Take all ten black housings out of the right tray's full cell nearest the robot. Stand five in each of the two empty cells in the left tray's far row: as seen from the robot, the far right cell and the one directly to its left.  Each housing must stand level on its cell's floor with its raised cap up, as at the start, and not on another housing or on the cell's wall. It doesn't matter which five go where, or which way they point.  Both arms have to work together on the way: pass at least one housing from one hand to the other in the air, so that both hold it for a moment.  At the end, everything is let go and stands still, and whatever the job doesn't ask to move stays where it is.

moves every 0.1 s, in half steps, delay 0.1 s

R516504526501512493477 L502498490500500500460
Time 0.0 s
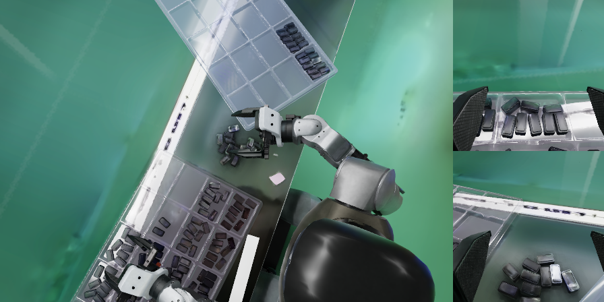C578 R503691300405530506509506599082e580676266 L443692235418530549551497586082e522684195

R530506552500524487477 L502494481500500500460
R542506573501534484487 L503492472500500500460
R546504576501536484500 L504490470500500500479
R549504574502538481500 L504490470502500499491
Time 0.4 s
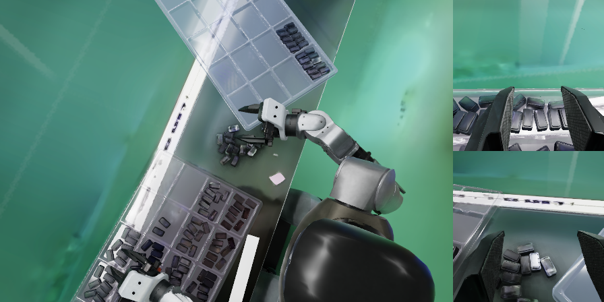C578 R507692308409537518522505597060e581675267 L444692232418531549551498586034e522684194

R551502573502538481500 L504488470
R557500571498538481500 L504488470
R560500569494536481500 L504490470
R563498566492534482500 L504490470
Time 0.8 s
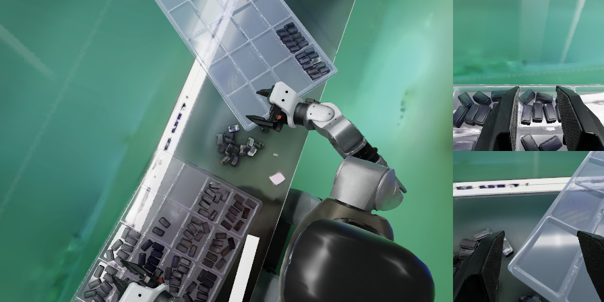C578 R517694320420548537543502590059e581675269 L445691227418531549551497586029e523684191

R568500561489534481500 L503490468
R572500557487534482500 L503488468
R575502554487534482500 L503490468
R578506550485536482500 L503492479
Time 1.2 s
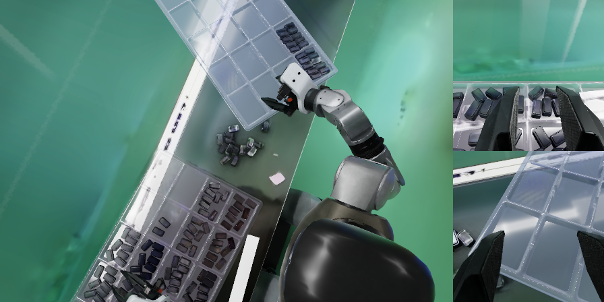C578 R527694330435559547559501581059e581674274 L445689222419531549551497586029e524683188

R581512547485536482500 L501494488
R585516542481536482500 L499496494
R584518539481534482500 L500498496
R558512526486524489500 L500498496
